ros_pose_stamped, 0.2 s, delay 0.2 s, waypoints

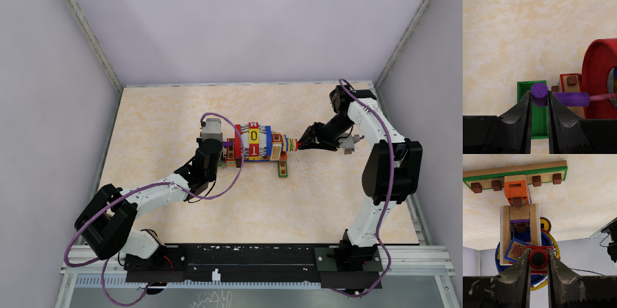R 343 -181 143, -7 44 -90, -99 4 10, 17. L 359 115 153, 96 -5 -28, -6 -100 0, 16. Camera -157 25 959, 50 4 -87, 1 -100 -4
right_pose: {position: {x: 0.3432, y: -0.1811, z: 0.1430}, orientation: {x: -0.667, y: 0.709, z: 0.190, w: 0.127}}
right_gripper: {position: 0.0172}
left_pose: {position: {x: 0.3595, y: 0.1148, z: 0.1533}, orientation: {x: 0.800, y: -0.024, z: 0.599, w: 0.016}}
left_gripper: {position: 0.0158}

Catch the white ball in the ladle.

right_pose: {position: {x: 0.3720, y: -0.1738, z: 0.1441}, orientation: {x: -0.662, y: 0.703, z: 0.183, w: 0.183}}
right_gripper: {position: 0.0037}
left_pose: {position: {x: 0.3587, y: 0.1156, z: 0.1524}, orientation: {x: 0.800, y: -0.024, z: 0.599, w: 0.016}}
left_gripper: {position: 0.0006}
